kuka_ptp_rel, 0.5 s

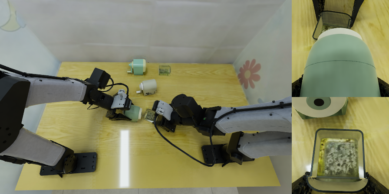R joints 55 83 18 19 -8 -10, 165 -40 16, 29 64 -71, 92 -39 2, 55. L joints -24 95 37 -18 52 72, 186 76 43, -20 -79 -58, -97 24 1, 62. Camera -36 39 609, 46 -5 -89, -6 -100 3

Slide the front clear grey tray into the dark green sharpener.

R: PTP_REL {A1 -0.42, A2 0.07, A3 -0.31, A4 0.71, A5 -0.27, A6 0.06}
R: GRIP(48.3)
L: GRIP(55.5)
